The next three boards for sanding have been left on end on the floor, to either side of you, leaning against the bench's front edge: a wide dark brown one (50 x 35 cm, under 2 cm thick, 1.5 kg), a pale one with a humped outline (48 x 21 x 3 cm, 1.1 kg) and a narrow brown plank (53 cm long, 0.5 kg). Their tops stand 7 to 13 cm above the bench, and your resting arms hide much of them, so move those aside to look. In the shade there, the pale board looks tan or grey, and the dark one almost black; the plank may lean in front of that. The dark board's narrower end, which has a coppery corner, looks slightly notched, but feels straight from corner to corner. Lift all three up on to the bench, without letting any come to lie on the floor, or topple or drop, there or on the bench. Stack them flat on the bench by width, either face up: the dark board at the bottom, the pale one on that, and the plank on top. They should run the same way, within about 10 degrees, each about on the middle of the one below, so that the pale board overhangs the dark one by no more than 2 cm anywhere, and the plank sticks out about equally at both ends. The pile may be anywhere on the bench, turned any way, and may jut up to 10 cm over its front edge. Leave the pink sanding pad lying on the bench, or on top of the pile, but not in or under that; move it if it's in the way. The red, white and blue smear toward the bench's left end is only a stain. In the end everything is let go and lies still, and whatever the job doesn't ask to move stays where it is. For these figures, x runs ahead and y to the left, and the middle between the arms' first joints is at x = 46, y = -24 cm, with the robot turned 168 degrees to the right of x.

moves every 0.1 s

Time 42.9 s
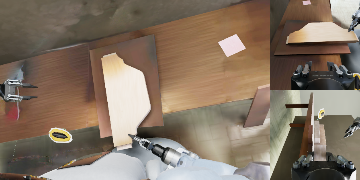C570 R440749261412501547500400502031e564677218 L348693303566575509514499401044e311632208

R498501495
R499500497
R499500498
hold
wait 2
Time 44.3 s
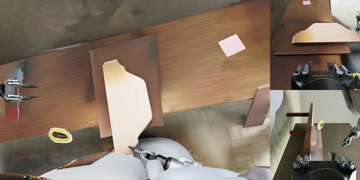C570 R441749246408500540501400501049e565675216 L348693303566575509514499401044e311632208

R504501490
R502497500
R500489501
R498482500
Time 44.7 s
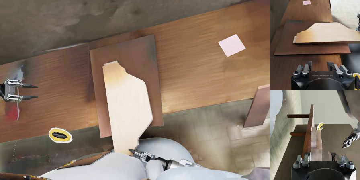C570 R441747244408501540499400502049e567674216 L348693303566575509514499401044e311632208

R495487515
R493494529
R494498539
R495497537e497504505
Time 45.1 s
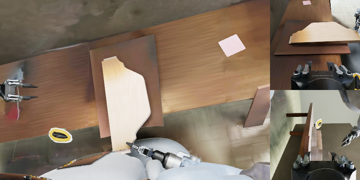C570 R438745253408502539499400502049e567673219 L348693303566575509514499401044e311632208

R496498528e497504502
R498499517
R499500515
R499500517
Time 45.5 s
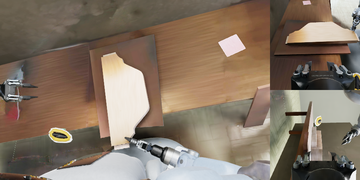C570 R437744258408501539500400502049e566674220 L348693303566575509514499401044e311632208

R499500519
R499499517
R500500514
R500500513
